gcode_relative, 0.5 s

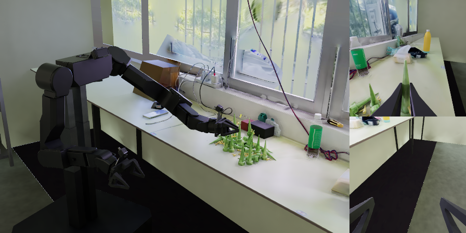R 560 -229 47, 94 0 -34, 0 -100 -2, 99. L 810 215 170, 100 0 5, 0 -100 -1, 11. Base. Camera 1425 -1320 829, -49 80 -34, 85 53 0

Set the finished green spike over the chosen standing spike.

T2 G91 G1 X10.8 Y0.3 Z-11.1 A0.1 B0.0 C0.0 S0.0
